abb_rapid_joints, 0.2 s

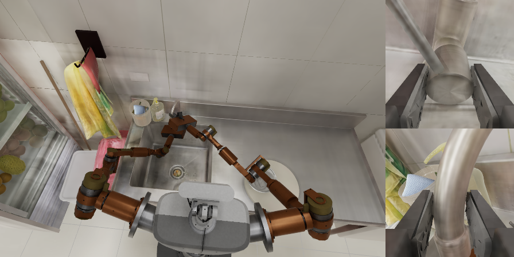R joints 152 -106 -118 -55 17 28 37, 623 215 575, 68 71 -20, 59 -69 -42, 18. L joints 42 77 -5 -61 42 54 -138, 713 195 379, 97 -17 -18, -13 -97 21, 23. Camera -187 35 1641, 56 3 -83, 9 -100 2
T_ROB_R: MoveAbsJ [152.2,-106.3,-118.2,-54.5,16.5,27.7,36.7], vmax, fine, tool0;
T_ROB_R: g_MoveTo 18.3;
T_ROB_L: MoveAbsJ [41.9,76.9,-4.5,-60.6,41.7,54.0,-138.1], vmax, fine, tool0;
T_ROB_L: g_MoveTo 23.5;

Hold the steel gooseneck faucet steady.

T_ROB_R: MoveAbsJ [152.2,-106.3,-118.3,-54.6,16.5,27.7,36.8], vmax, fine, tool0;
T_ROB_R: g_MoveTo 0.0;
T_ROB_L: g_MoveTo 38.7;
